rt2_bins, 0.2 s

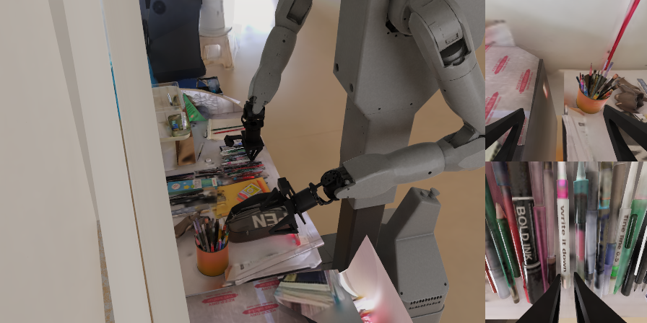R 353 -271 14, 4 0 -100, -1 -100 0, 15. L 453 298 256, 90 0 -43, 0 -100 0, 89. Base. Head -25 62. Camera 814 1452 1469, -19 -75 -64, -97 24 0

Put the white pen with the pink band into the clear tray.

0 129 128 128 128 127 129 230 128 128 128 128 128 128 3 128 128 128 128 128
